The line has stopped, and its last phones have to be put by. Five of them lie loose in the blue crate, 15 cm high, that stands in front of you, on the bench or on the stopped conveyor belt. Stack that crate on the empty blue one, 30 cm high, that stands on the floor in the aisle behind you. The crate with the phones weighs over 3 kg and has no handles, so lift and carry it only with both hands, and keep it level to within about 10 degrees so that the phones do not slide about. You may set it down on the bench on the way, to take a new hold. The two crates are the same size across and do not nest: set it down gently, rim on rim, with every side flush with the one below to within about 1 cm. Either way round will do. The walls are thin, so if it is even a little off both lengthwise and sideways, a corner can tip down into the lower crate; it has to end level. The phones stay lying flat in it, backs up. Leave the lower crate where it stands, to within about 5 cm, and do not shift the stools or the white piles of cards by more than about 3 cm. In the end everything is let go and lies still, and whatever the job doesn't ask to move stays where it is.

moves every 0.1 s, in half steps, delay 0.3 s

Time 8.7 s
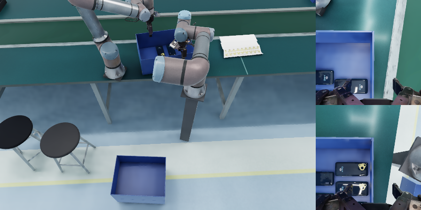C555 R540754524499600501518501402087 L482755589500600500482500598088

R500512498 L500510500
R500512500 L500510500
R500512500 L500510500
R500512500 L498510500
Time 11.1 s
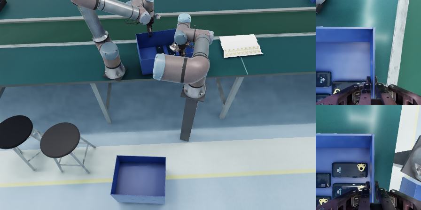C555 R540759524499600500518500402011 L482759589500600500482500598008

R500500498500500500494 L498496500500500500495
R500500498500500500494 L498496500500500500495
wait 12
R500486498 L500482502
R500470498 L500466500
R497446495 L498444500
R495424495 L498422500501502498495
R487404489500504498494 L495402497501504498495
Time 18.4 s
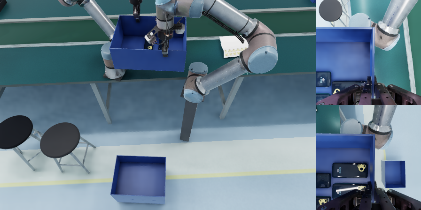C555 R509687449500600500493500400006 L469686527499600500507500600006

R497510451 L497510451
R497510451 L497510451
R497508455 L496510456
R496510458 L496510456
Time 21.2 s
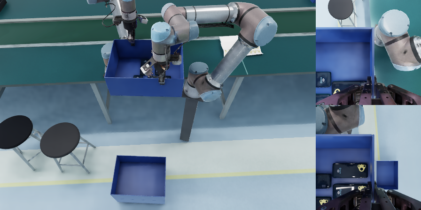C555 R504702415500600501494501400006 L462702491500600500505500600006

R490526465 L490528465
R490528465 L488530466498498499495
R490530465 L488532466
R490530465 L488532466
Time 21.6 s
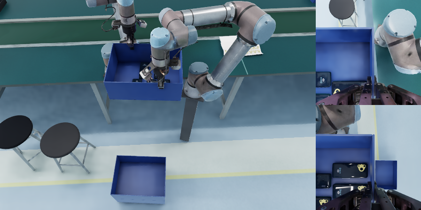C555 R503706411500600501495501400006 L460705487500600500505500600006

R488532466 L488532466
R488532466500498500494 L488532466
R491528469 L491528469
R491530469 L491530469
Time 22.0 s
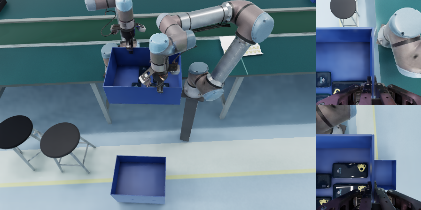C555 R502710407500600501495501400006 L459709483500600500504500600006

R491530469 L491532469
R491532469 L491534469
R491534469 L491536469500498500495
R491536469 L491536469
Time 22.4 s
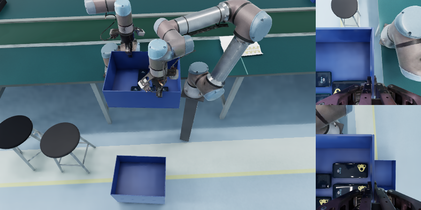C555 R501714403500600501496501400006 L458713479500600500504500600006

R491536469 L491536469
R489536470 L491536469
R489532472 L491534471
R489532472 L492534473
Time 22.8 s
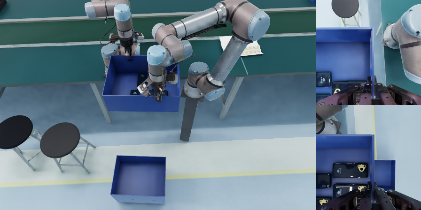C555 R500718400500600501496501400006 L456717475500600500504500600006

R491534471 L492534473
R491536471 L492536473
R491536471 L492538473
R491538471 L491538471
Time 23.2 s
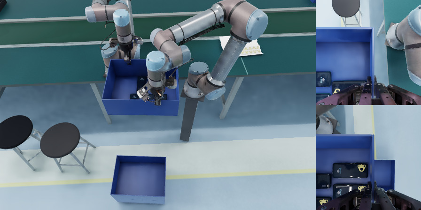C555 R499723397500600501496501400006 L455722472500600500503500600006

R491538471 L491538471
R491538471 L491538471
R492534473 L492536475
R492534473 L492536475
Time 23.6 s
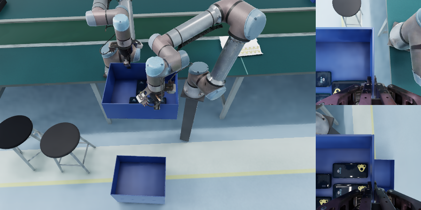C555 R498727393500600501496501400006 L454727469500600500503500600006

R492534473 L494536475
R491536471 L493538473
R491538471 L493538473
R491538471 L493540473
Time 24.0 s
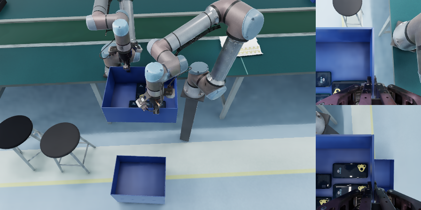C555 R497732390500600501496501400006 L453731466500600500503500600006

R491538471 L492540473
R491538471 L492540473
R492536473 L492536475
R492536473 L494536475
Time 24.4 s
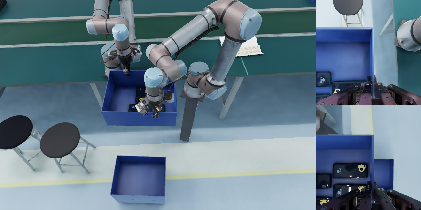C555 R496737387500600501496501400006 L453736463500600500503500600006

R493536473 L494536475
R493536471 L493538473
R493538471 L493538473
R493538471 L493538473
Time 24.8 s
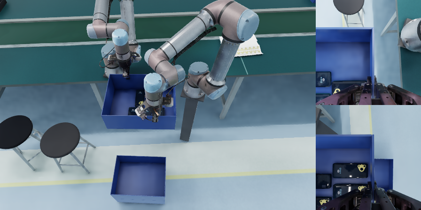C555 R495742385500600501496501400006 L452741460500600500503500600006

R493538471 L493540473
R493538471 L493540473
R493534473 L494536475
R493536473 L494536475
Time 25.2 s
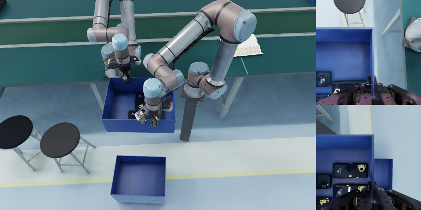C555 R494747382500600501496501400006 L451746457500600500503500600006

R493536471 L494536475
R493536471 L495538472
R493538469 L495538472
R493538469 L495538472
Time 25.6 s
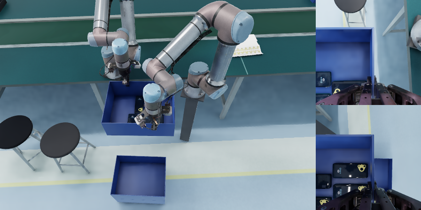C555 R494751379500600501496501400006 L450751454500600500503500600006

R493538469 L495538472
R493538469 L493540471
R493534471 L493536473
R493534471 L493536473
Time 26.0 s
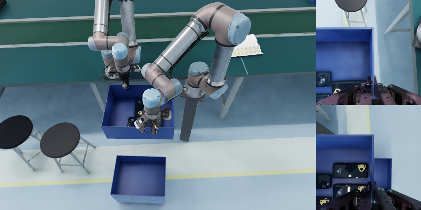C555 R493756375500600501496501400006 L450755451500600500503500600006

R493534471 L494536475
R493536471 L495538472
R493536469 L495538472
R492536467 L495538472
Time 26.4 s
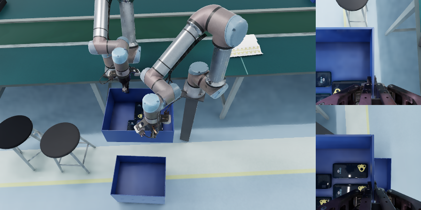C555 R493761372500600501496501400006 L449760448500600500503500600006

R490536467 L495538470
R490536467 L495538470
R491532469 L495536472
R491532469 L495536472
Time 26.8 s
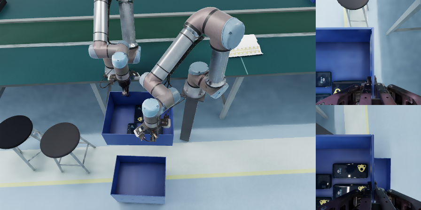C555 R492766370500600501496501400006 L448765445500600500503500600006

R491534469 L495536472
R491534469 L495538472
R491536469 L495538472
R491536469 L495540472
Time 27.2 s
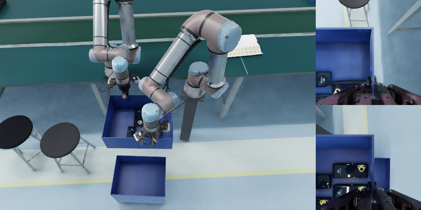C555 R491771366500600501496501400006 L448770442500600500503500600006

R490536467 L495540472
R490536467 L495540470
R491532469 L495536472
R491534469 L496536474
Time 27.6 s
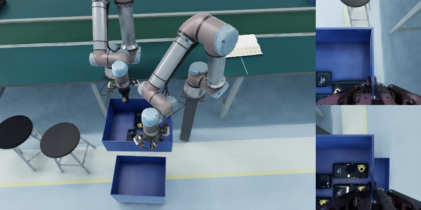C555 R491776363500600501496501400006 L447775439500600500503500600006

R491534469 L494536475
R491536469 L493538473
R491536469 L495540472
R493536469 L495540472
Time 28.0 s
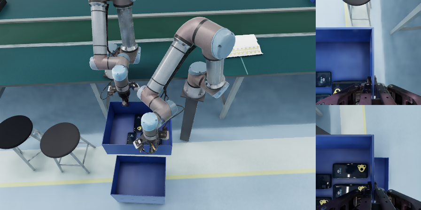C555 R490780360500600501496501400006 L447779436500600500503500600006

R493536469 L495540472
R493536469 L495540472
R493534469 L495536472
R491532471 L496534474
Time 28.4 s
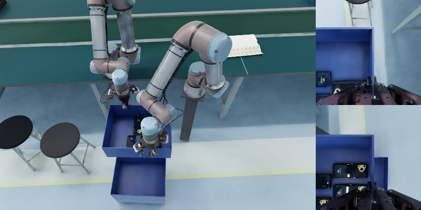C555 R490785357500600501496501400006 L446784433500600500503500600006

R492530473 L496532476
R492526473 L495528479
R492524475 L495526481
R492520477 L495524481
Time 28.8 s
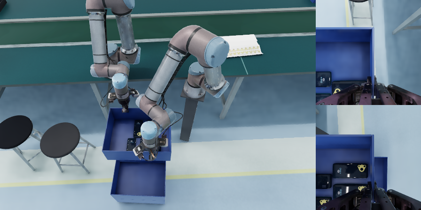C555 R489790355500600501496502400006 L446789430500600500503500600006

R495518479 L498522482
R495516481 L498518484
R495514481 L498516484
R496512482 L499514486
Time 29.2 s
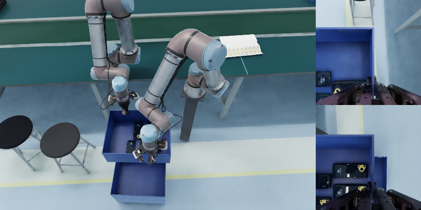C555 R488794353500600502496502400006 L445793428500600500503500600006

R496512482 L497514486
R494510485 L497512488
R494508485 L497510488
R495506487 L498510490
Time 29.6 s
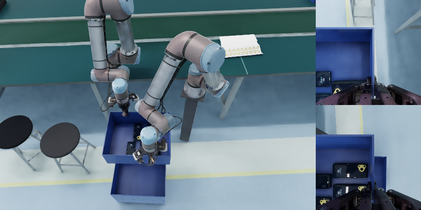C555 R488796351500600502496502400006 L445795427500600500503500600006

R497506486 L498508490
R497504486 L500508490
R497504486 L500506490
R497504486 L500506492
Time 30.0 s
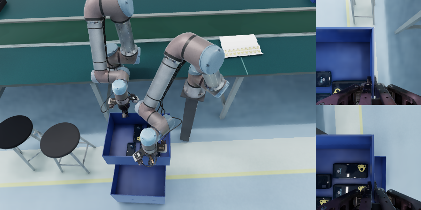C555 R488797350500600502496502400006 L445797426500600500503500600006

R497502488 L498506492
R495502489 L498504492
R495502489 L498504492
R495502489 L498504492
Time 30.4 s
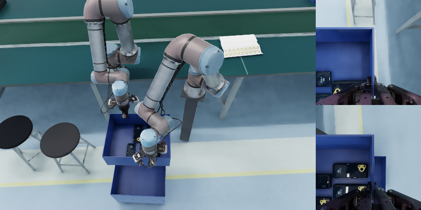C555 R488799350500600502496502400006 L445798425500600500503500600006

R495502489 L498506492
R497502488 L500506492
R497502488 L500506492
R497502488 L500504492
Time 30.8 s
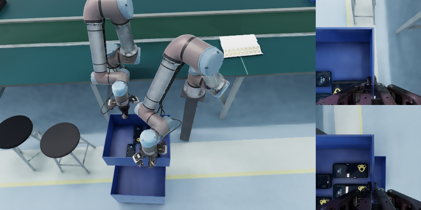C555 R488799349500600502496502400006 L444798425500600500503500600006

R497500488 L499502494
R496498491 L499500494
R496498491 L499500496
R496496493 L499498496
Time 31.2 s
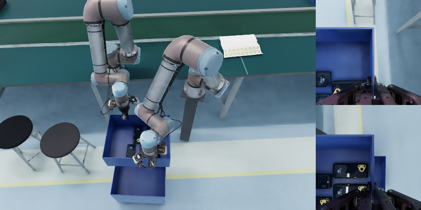C555 R488800349500600502496502400006 L444799424500600500503500600006

R496496493 L499498496
R498496492 L499498496
R498496492 L499498496
R498496492 L499498496
R497506486 L500508490
R495516481 L498520484
R494526475 L497528478
R491532471 L496534474
R491534469 L495538472
R490536467 L495540472500502500495
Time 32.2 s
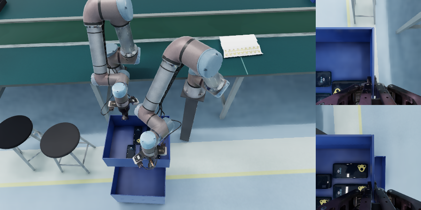C555 R488802348500600502496502400006 L444801423500600500503500600006

R490536467 L495540472
R491530471 L496534474
R491530471 L494534475
R493532471 L494534475
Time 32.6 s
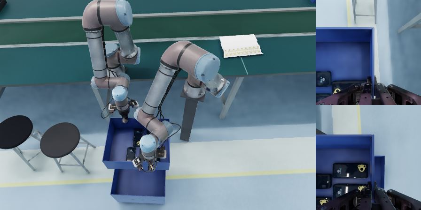C555 R487806345500600501496502400006 L444805421500600500503500600006

R493534469 L493536473
R493536469498502500494 L495538472
R492538467 L495540472
R492538467 L495542472
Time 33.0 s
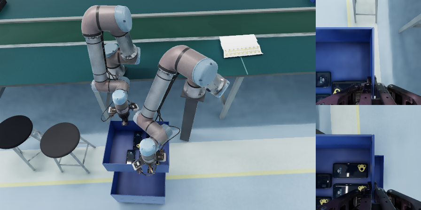C555 R486810342500600501496501400006 L443810418501600501504499600006

R492538467 L495542470
R493530471 L496534474
R493530471 L496534474
R491532471 L494534475
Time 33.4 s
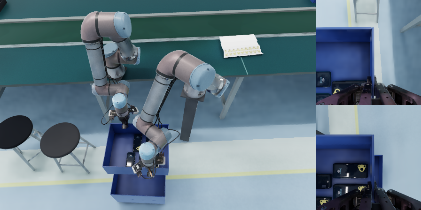C555 R486815339500600501495501400006 L443815415501600501504499600006

R491534469 L494536475
R491536469 L493538473
R492536467 L495540472
R492538467 L495540470498502500495
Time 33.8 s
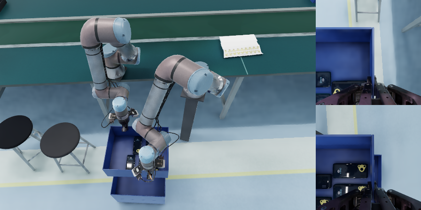C555 R485820337500600501495501400006 L442819413501600501504499600006

R492538467 L495542470
R493530471 L496534474
R493530471 L496534474
R493532471 L494536475
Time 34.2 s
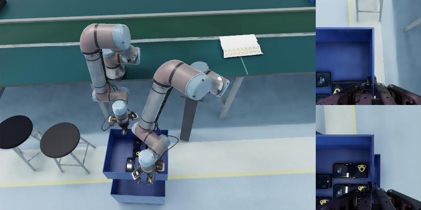C555 R484825334500600501495501400006 L442824410501600500504499600006

R493534471 L494538475
R491536469 L493540473
R493538469 L493540473
R493538469496502501494 L495542472
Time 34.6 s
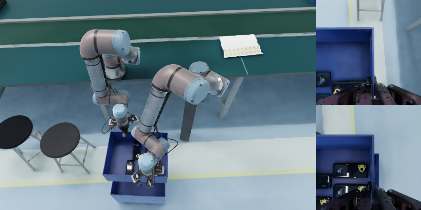C555 R484829331500600501495501400006 L441829407500600500505500600006

R493538469 L495542472
R493532473 L496534476
R492532473 L497536478
R492534475 L495536479
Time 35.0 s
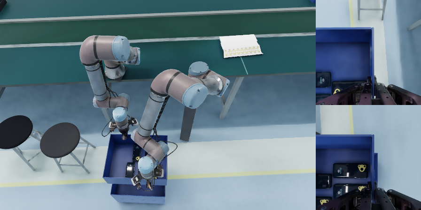C555 R483834328500600501495501400006 L441834404500600500505500600006

R492536475 L495540479
R492538473 L494542477
R493540473 L496542476
R493540473 L496544476
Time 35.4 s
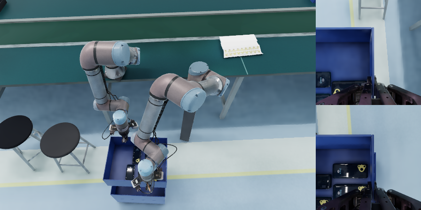C555 R482839326500600500494501400006 L440838402500600500505500600006

R493542473 L496544476
R494534477 L497536480
R492534477 L497538480498500499495
R493536479 L498538482
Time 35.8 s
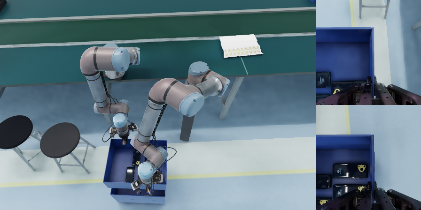C555 R482844324500600500494500400006 L440844400500600500505500600006

R493538479 L498542482
R495540479 L498544484
R495542479 L498546484
R495542481 L498546484
